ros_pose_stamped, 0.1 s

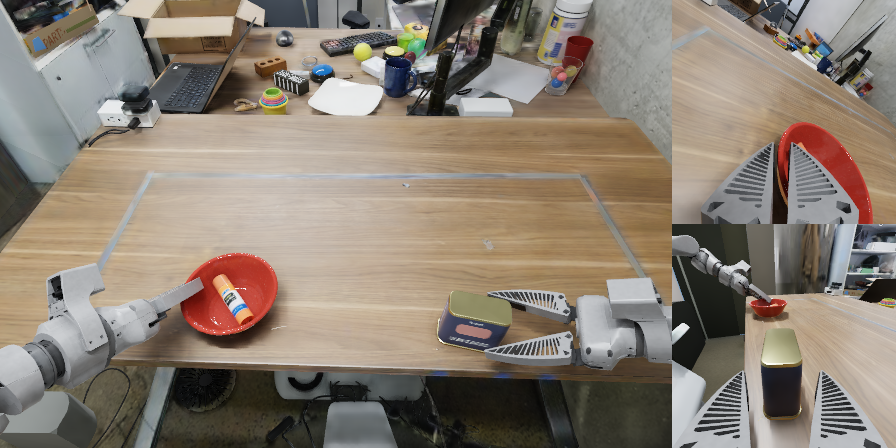R 473 5 50, 25 90 -37, 96 -26 0, 93. L 536 511 48, 78 -37 -51, -5 -85 53, 19. Camera 145 244 632, 68 2 -73, 2 -100 -1
right_pose: {position: {x: 0.4728, y: 0.0053, z: 0.0499}, orientation: {x: -0.658, y: -0.502, z: -0.446, w: 0.340}}
right_gripper: {position: 0.0934}
left_pose: {position: {x: 0.5361, y: 0.5109, z: 0.0481}, orientation: {x: 0.863, y: 0.098, z: 0.422, w: 0.260}}
left_gripper: {position: 0.0187}

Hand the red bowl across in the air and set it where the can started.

right_pose: {position: {x: 0.4747, y: 0.0132, z: 0.0513}, orientation: {x: -0.656, y: -0.505, z: -0.445, w: 0.342}}
right_gripper: {position: 0.0533}
left_pose: {position: {x: 0.5362, y: 0.5114, z: 0.0477}, orientation: {x: 0.863, y: 0.098, z: 0.422, w: 0.260}}
left_gripper: {position: 0.0464}
